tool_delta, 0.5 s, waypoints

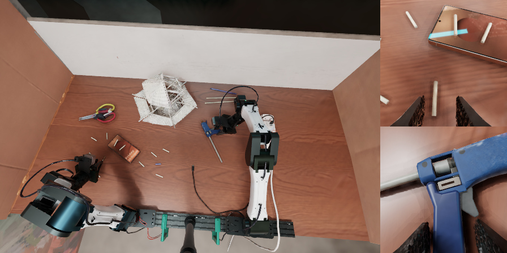R 155 900 371, -58 80 -12, -18 2 98, 38. L -440 870 193, 25 61 75, 95 -2 -31, 24. Camera 914, 0 92 40, 100 0 0

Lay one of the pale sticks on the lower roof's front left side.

R493499500502499494496 L500500500500500500499
